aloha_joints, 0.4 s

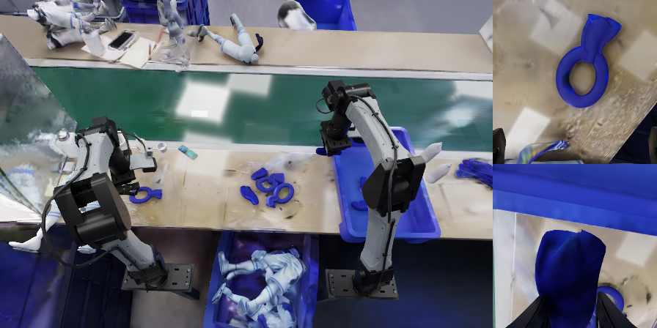R joints 14 122 120 -89 1 92, 392 -217 166, -2 -2 -100, -98 -21 2, 33. L joints 23 97 75 -67 0 89, 280 430 114, 0 1 -100, -91 -40 -1, 97. Camera -107 48 922, 50 1 -87, 3 -100 1
[0.400, 1.696, 1.302, -1.172, -0.006, 1.556, 0.99, 0.241, 2.133, 2.102, -1.560, 0.020, 1.605, 0.33]

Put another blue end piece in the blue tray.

[0.400, 1.696, 1.302, -1.172, -0.006, 1.556, 0.99, 0.108, 2.124, 2.078, -1.557, 0.012, 1.538, 0.00]
